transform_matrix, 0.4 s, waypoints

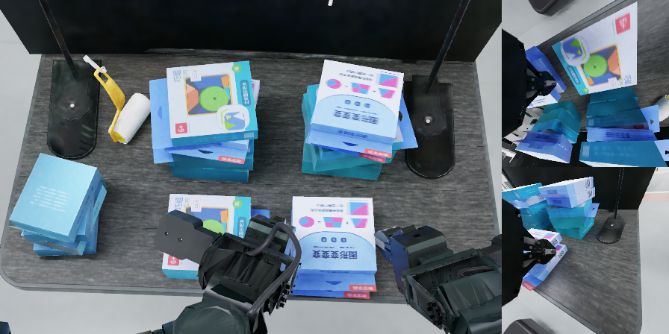R 449 -155 67, 59 27 -76, -73 -22 -65, 0. L 453 -11 67, 53 -27 -81, 77 -26 59, 0. Camera 163 29 907, 42 1 -91, 2 -100 0
right matrix: 0.343 -0.731 0.590 0.449 -0.937 -0.223 0.268 -0.155 -0.064 -0.645 -0.761 0.067; gripper: 0.000
left matrix: 0.365 0.766 0.530 0.453 0.929 -0.259 -0.265 -0.011 -0.066 0.589 -0.806 0.067; gripper: 0.000

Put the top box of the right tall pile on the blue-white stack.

right matrix: 0.350 -0.732 0.585 0.447 -0.935 -0.229 0.272 -0.153 -0.066 -0.642 -0.764 0.044
left matrix: 0.364 0.766 0.529 0.453 0.929 -0.258 -0.266 -0.011 -0.067 0.589 -0.806 0.044
